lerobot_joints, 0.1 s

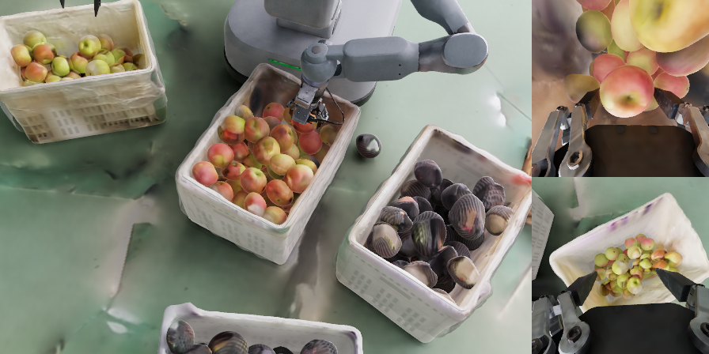R joints -55 -42 -41 106 95 0 -23, 235 -625 404, 39 -4 -92, 11 -99 9, 101. L joints 4 -42 66 -120 -145 20 -74, 254 116 227, -7 -4 -100, -11 -99 4, 83. Camera 1193 262 1496, -48 -13 -86, -33 94 4
{"right_j1.pos": -55.3, "right_j2.pos": -41.9, "right_j3.pos": -41.3, "right_j4.pos": 106.0, "right_j5.pos": 95.3, "right_j6.pos": 0.0, "right_j7.pos": -22.8, "right_grip.pos": 99, "left_j1.pos": 3.8, "left_j2.pos": -41.9, "left_j3.pos": 66.0, "left_j4.pos": -119.6, "left_j5.pos": -144.7, "left_j6.pos": 19.8, "left_j7.pos": -73.9, "left_grip.pos": 81}

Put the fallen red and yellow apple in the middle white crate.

{"right_j1.pos": -55.3, "right_j2.pos": -41.9, "right_j3.pos": -41.3, "right_j4.pos": 106.0, "right_j5.pos": 95.3, "right_j6.pos": 0.0, "right_j7.pos": -22.8, "right_grip.pos": 100, "left_j1.pos": 2.1, "left_j2.pos": -42.6, "left_j3.pos": 69.2, "left_j4.pos": -118.7, "left_j5.pos": -144.4, "left_j6.pos": 19.1, "left_j7.pos": -71.8, "left_grip.pos": 41}
